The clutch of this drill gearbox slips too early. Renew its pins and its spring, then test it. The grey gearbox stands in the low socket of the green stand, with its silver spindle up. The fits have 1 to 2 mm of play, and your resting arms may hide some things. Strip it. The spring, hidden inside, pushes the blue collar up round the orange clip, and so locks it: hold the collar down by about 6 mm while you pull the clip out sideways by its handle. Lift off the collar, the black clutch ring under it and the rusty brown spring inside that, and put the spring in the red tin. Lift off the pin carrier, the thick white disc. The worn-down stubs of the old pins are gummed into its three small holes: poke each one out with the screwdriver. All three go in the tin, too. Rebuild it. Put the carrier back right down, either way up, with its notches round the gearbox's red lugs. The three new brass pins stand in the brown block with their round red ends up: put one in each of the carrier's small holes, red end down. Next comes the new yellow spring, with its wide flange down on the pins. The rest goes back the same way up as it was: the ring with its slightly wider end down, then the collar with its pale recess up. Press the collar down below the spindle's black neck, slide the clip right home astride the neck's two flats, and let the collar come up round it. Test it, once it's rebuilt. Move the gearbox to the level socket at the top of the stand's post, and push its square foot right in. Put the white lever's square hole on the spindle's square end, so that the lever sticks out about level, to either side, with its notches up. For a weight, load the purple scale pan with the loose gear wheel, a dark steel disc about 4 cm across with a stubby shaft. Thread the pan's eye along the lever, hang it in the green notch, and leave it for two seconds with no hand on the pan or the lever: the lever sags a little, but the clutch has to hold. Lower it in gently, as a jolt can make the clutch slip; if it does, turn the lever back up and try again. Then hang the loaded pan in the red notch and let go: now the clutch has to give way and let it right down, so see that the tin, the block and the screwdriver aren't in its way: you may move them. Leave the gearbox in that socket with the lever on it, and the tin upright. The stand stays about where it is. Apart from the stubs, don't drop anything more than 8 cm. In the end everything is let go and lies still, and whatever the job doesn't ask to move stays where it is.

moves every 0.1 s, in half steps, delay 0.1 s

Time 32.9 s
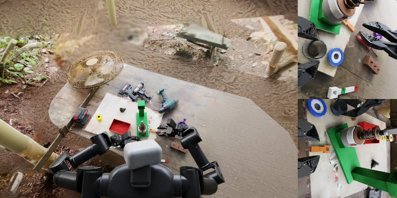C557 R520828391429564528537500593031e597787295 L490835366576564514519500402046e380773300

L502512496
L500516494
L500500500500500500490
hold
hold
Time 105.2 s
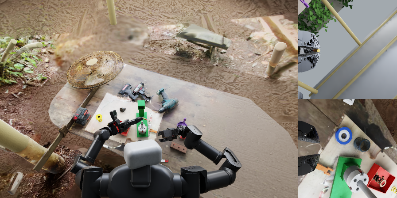C557 R526829375448584512480475595025e616761304 L494772389585449510470436430007e405791307

R583506473482514467500e508478506
R577498474484516471500e508478504
R569494472487518475500e508480502
R557488473489516479500e506482502
R547488475491514484500e506486502
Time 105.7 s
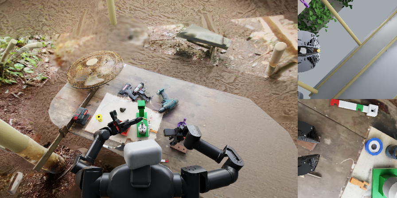C557 R547830368474597503491494599025e618756305 L494772389585449510470436430007e405791307

R535488480493510488500e504488500
R525490485495508490500e502492502
R512492491498504494500e500496502
R502498496e500498502
hold
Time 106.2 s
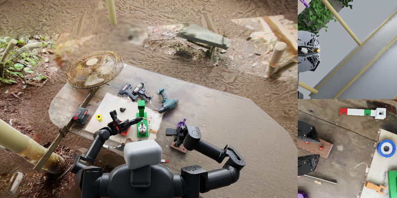C557 R554828364483599500499500600025e619754305 L494772389585449510470436430007e405791307

hold
hold
hold
L514500491504504508493e494494508
L545504472512512531493e479478523
L569518448525520561493e458454540
